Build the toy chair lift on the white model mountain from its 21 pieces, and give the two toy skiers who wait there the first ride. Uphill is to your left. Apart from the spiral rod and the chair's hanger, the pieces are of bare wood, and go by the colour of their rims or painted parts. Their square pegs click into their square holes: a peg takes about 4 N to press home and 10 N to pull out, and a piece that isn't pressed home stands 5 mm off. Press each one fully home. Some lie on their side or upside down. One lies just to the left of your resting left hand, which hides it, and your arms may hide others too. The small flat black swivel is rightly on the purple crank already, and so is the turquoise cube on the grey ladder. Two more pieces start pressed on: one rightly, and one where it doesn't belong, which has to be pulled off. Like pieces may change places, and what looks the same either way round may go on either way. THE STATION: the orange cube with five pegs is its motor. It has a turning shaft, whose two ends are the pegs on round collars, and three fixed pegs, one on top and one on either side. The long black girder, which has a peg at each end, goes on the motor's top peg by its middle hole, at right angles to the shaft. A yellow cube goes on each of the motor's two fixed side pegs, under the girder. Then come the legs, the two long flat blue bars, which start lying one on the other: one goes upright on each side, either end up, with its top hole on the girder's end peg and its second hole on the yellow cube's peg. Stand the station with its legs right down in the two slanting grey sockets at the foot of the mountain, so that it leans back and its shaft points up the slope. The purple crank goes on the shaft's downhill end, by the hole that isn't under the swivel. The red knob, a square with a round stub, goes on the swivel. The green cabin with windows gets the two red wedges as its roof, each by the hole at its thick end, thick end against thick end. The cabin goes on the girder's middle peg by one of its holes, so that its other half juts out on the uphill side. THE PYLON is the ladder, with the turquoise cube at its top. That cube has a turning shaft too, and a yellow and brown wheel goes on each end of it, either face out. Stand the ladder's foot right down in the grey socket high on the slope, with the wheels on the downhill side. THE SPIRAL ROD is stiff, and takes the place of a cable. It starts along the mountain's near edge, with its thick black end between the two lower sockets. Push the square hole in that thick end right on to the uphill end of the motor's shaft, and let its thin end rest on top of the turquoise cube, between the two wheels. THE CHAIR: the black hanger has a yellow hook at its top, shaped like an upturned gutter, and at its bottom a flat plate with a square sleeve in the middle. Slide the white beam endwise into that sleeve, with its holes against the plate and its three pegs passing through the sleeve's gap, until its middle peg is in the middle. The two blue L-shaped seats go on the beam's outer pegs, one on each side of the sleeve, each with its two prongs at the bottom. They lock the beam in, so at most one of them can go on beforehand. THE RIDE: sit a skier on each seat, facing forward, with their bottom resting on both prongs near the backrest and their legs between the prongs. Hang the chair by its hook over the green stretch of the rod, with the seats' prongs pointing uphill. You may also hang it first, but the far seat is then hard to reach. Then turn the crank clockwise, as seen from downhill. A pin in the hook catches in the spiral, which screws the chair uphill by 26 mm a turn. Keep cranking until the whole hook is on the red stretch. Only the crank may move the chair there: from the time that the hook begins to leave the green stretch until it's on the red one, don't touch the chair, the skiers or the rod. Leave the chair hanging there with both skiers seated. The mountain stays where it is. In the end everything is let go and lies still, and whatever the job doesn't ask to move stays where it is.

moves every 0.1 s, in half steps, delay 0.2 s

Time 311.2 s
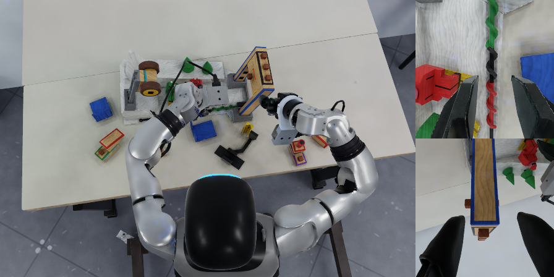C572 R538707344468573560406471485047e582691288 L498740350526595520514516402030e464692305

L494502502
hold
hold
hold
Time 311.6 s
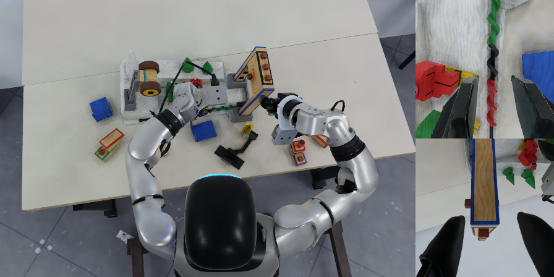C572 R538707344468573560406471485047e582691288 L497740351525595520516516403030e464692305

hold
L506518502
L508532504
L506528506
L501522510504500502500
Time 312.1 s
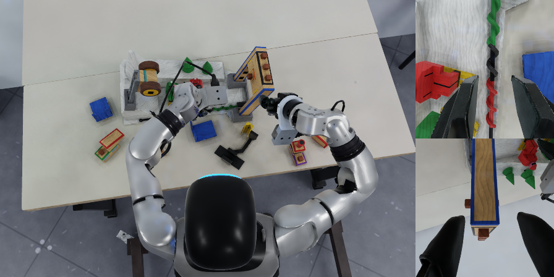C572 R538707344468573560406471485047e582691288 L497742351525595519516515402030e465693305

L501522510
L504524508
L502520506
L500512506
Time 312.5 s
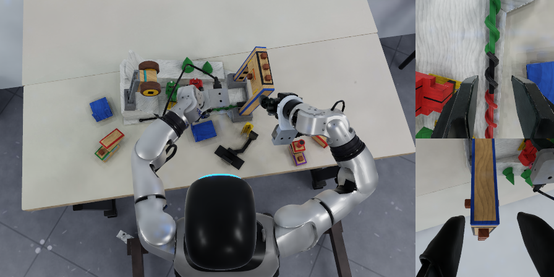C572 R538707344468573560406471485047e582691288 L499747351525595520515516402030e467695305

L500512504
L502514504
L502518504
L500514506
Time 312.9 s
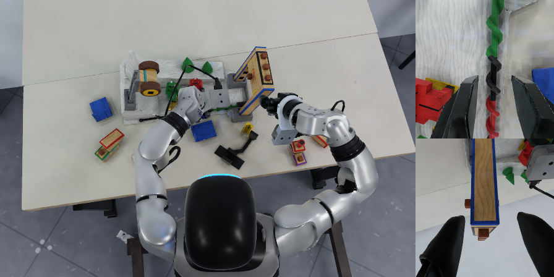C572 R538707344468573560406471485047e582691288 L499749352525595520515516403030e469697305

L498508504
L498504502
hold
hold
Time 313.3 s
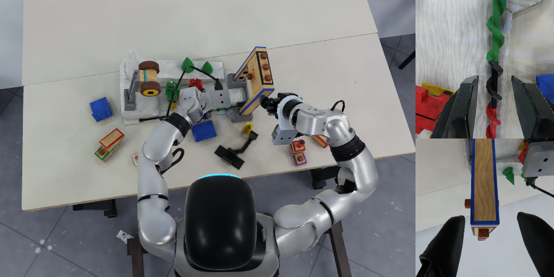C572 R538707344468573560406471485047e582691288 L499751353525595520516517403030e471698305

L498502502500500502470
L498502500500500502470
L498500500500500502484
L498500500500500500488
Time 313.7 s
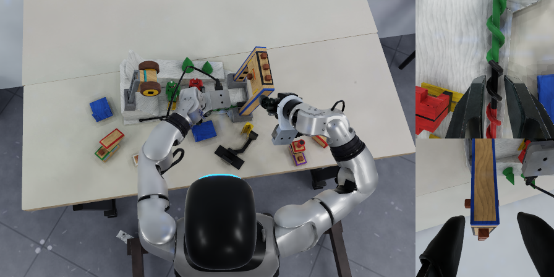C572 R538707344468573560406471485047e582691288 L499751353525595520515517403015e471698305

L496500500500498500488
L498500500500500500488
hold
L504500498500502500490
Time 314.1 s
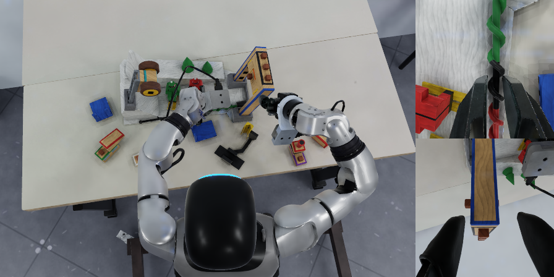C572 R538707344468573560406471485047e582691288 L499751353524595521516517403011e471698305

L504500498500500500491
L504500500500500500491
hold
hold
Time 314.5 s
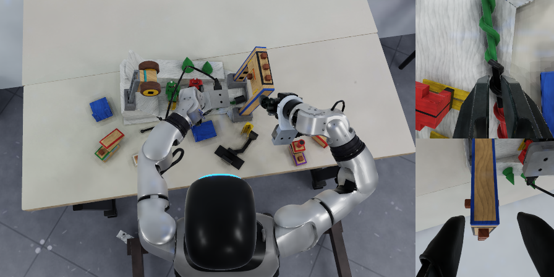C572 R538707344468573560406471485047e582691288 L499751353524595521516517403010e471698305

hold
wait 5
R511500489487508511500 L498484500
R523500475477516525500 L498468498
R528496469470522532500 L490446495504500502491
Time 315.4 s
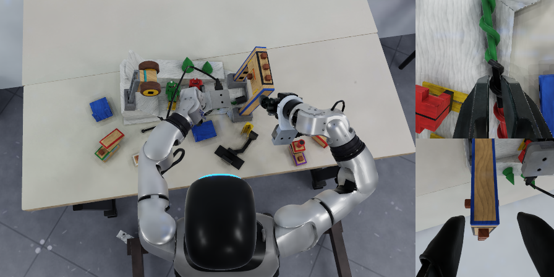C572 R538707343468573560406470485047e582690288 L499751353524595520516517403010e471698305

R521492473472520535500 L484434493510502503491
R509488484485512523500 L475430485516504503491
R504492494493506512500 L471432476522506503491
R498492500 L464422470528508503491
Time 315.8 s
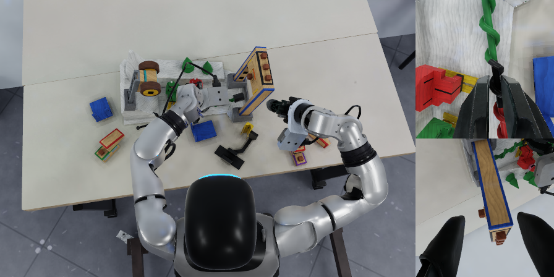C572 R543707338463577552410456501047e585688283 L496743352522595523515520403010e465693304

L460412466532512506491
L452398461540516508491
L450390457546518510491
L462400460551522517491
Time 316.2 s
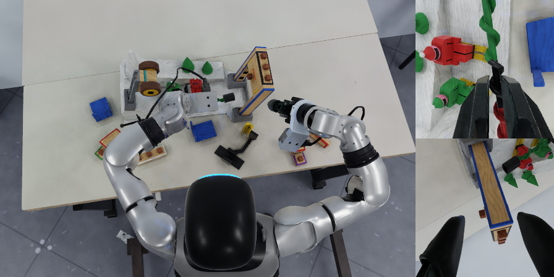C572 R543707338461577551412453503047e585688282 L488730347520591537509536407010e451687299

L478412467555524523491
L491428475557526529491
L491438481556524531491
L495446486556522531491
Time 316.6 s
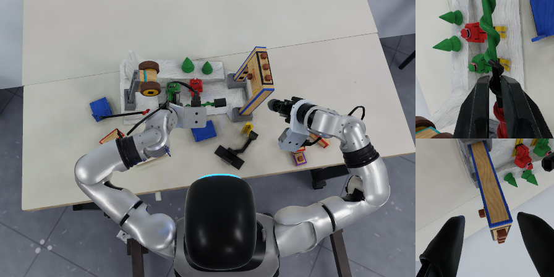C572 R543706338461577551412453503047e585688282 L481714341517579558492560421010e440680290

L495448486556522531491
L497452488552520531491
L497454488551520529491
L498462492543516522491
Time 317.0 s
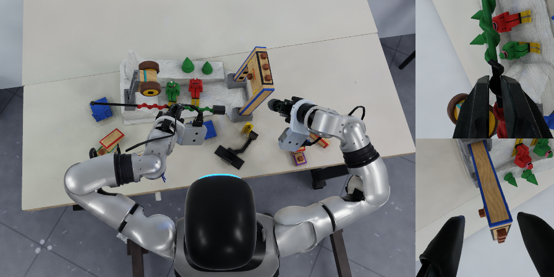C572 R543706338461576551412453503047e585688282 L481705337514561578468578446010e437677285

L498468494537512518491
L506468502539514518491
L511448511553516519491
L531444552562510509491
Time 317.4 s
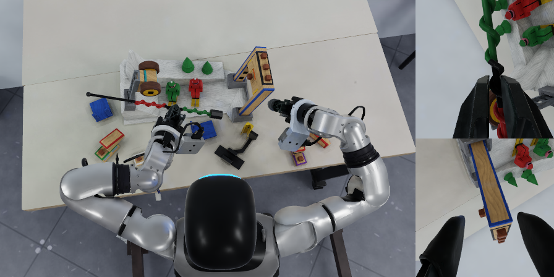C572 R543706338461576551412453503047e585688282 L480703335515547587453581465010e436678283

L544474584556504499491
L544500607545496490491
L526502608539488486491
L517512585529488488491e550562539
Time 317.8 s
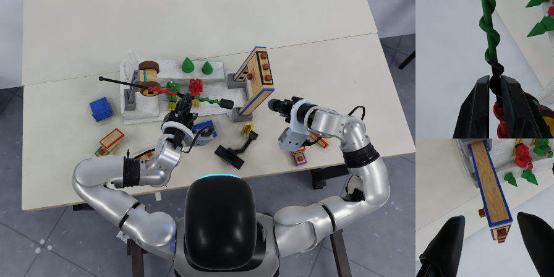C572 R543706338461576551412453503047e585688282 L490699346522518596449586496010e440688290

L508522567523490489491e539560522
L512516541518492493491
L523504523514496497491
L514494509510496497491
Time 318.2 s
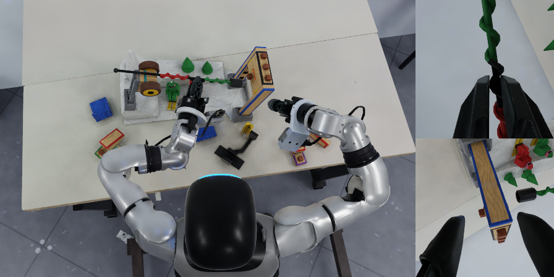C572 R543706338461576551412453503047e585688282 L494705358519508598453588502010e448697297

L498492504506496498491
L492488504506496498491
L494488502
L494488502
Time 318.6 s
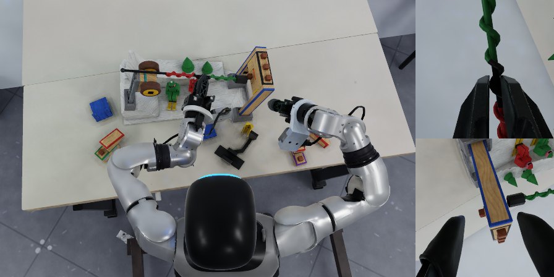C572 R543706338461576551412453503047e585688282 L497707359518505598454589504010e452700299

L494488502
L494490502
L496492502
L498494500
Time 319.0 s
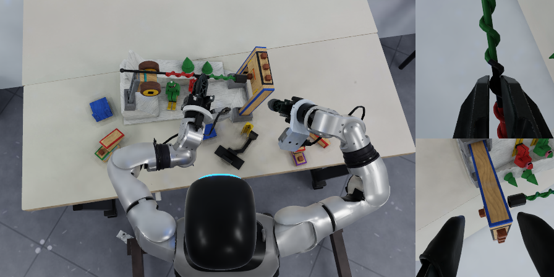C572 R543706338461576551412453503047e585688282 L496706360517504598454588505010e452700299

hold
hold
hold
hold
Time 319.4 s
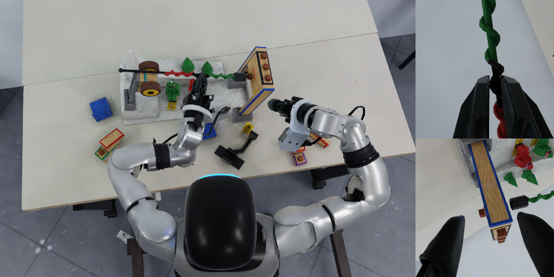C572 R543706338461576551412453503047e585688282 L496705360517502599454589506010e452700299

L504500500500498500491
L510498499500496500491
L510500499
L508502500
L504502502
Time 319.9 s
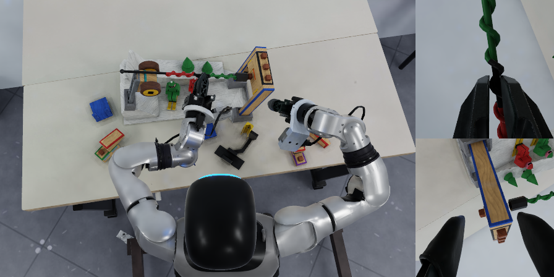C572 R543706338461576551412453503047e585688282 L497705359516503599455589505010e453700299

L506502502
L506500502
L508502502
L506500500
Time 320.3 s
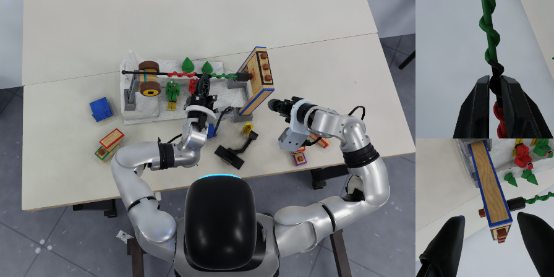C572 R543706338461576551412453503047e585688282 L498705360515503599454589504010e455700300

L506500500
L504500500
L504500500
L504500500
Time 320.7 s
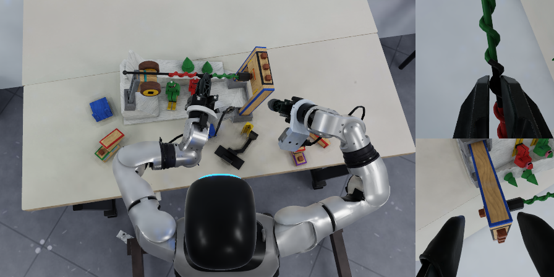C572 R543706338461576551412453503047e585688282 L498705360515503599454589504010e455700300

L504500500
hold
hold
hold
hold
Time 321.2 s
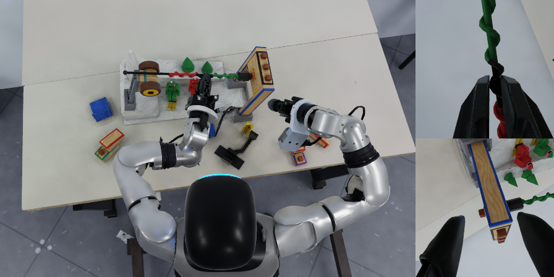C572 R543706338461576551412453503047e585688282 L499705360515503599454589504010e456700300

L506502500502502500491
L508504502
L508502500
L504500496
L508502496500502502491
L514506499
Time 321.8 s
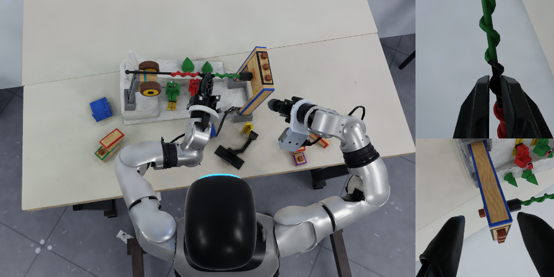C572 R543706338461576551412453503047e585688282 L500706360516501599454589506010e456700301

L520508499494504500491
L522510499490504499491
L520508499490506499491
L522508497492508500491
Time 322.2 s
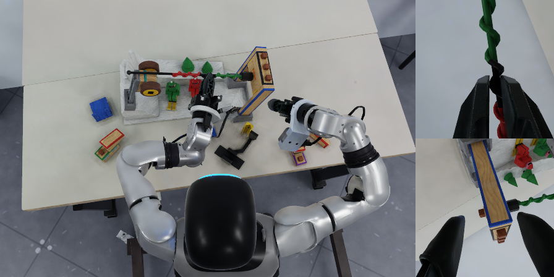C572 R543706338461576551412453503047e585688282 L501706360515502599454588505010e457701301

L522508495502510502491
L522506495512514503491
L522506493510512503491
L522506493502510502491
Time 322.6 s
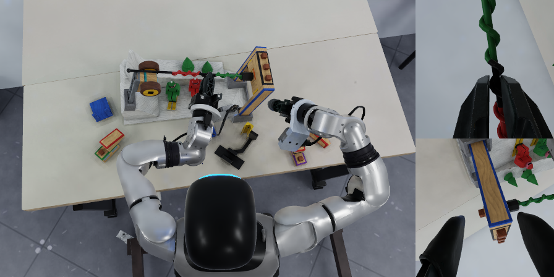C572 R543706338461576551412453503047e585688282 L500706361515502599454589505010e458700301

L514504493496506502491
L510504495494504502491
L504502494494500502491
L498500494496498500491
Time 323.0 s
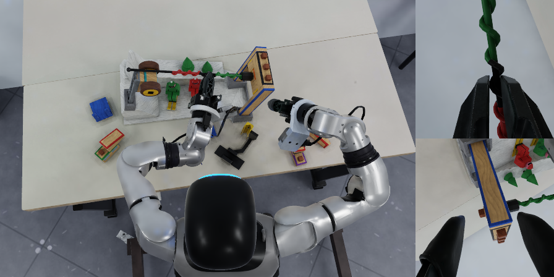C572 R543706338461576551412453503047e585688282 L501706361516499599454588508010e457701301

L494500496
L494500496500498498491
L496500498
L496500498
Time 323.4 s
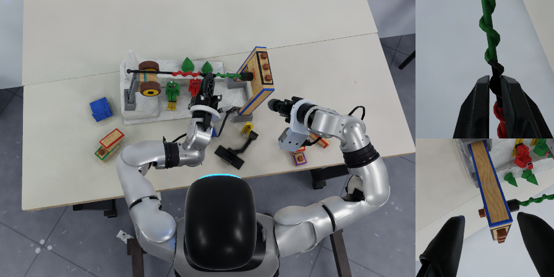C572 R543706338461576551412453503047e585688282 L501706360515501599453588506010e457701301

hold
hold
hold
hold
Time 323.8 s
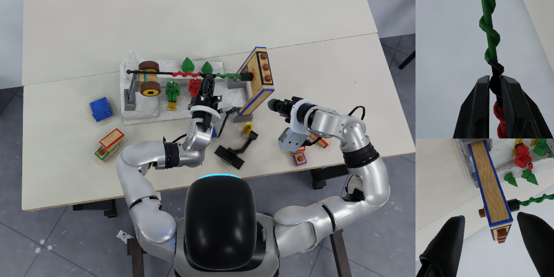C572 R543706338461576551412453503047e585688282 L500706360515501599453588506010e457701301

hold
L498500500500500500516
L498500500500500500516
L500500502500500500512
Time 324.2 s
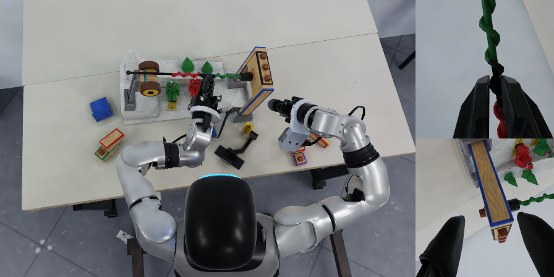C572 R543706338461576551412453503047e585688282 L500706360515501599454588506011e457701301

L498502502
hold
hold
hold
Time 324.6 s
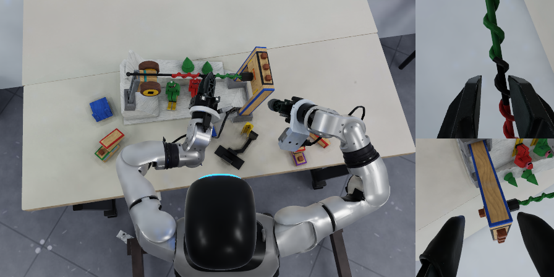C572 R543706338461576551412453503047e586688281 L500705360515500599454589507024e457701301

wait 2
R505502480495510512500 L499502484498500502500
R512504463491520522500 L498502468
R511498452492526530500 L499500450
R502482460498526534500 L499498442
R504480460500530538500 L500498460e490512491
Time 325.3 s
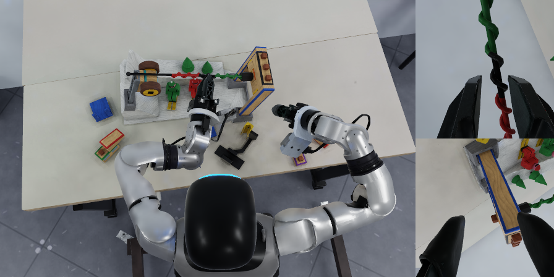C572 R546710332460578549417447518047e588689274 L499706356514502599453588505024e456700300

R510484456496534540500 L501500478e489522489
R517492451492540542500 L502496494
R521496451490542542500 L504488498
R521506453488542541500 L502496498
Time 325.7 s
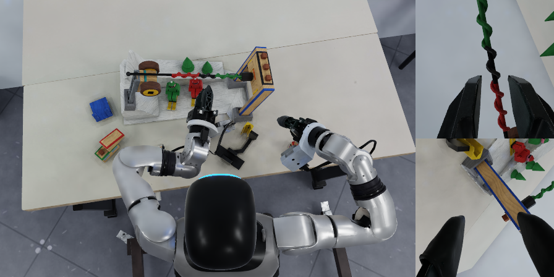C572 R548710325454571553435432534047e589696264 L499707351514503599453588504024e455701300

R522512455486542541500
R520518457484542541500 Le494516492
R520520459484542541500e468524420 Le494518492
R520524461482542541500e466516422 L502496500
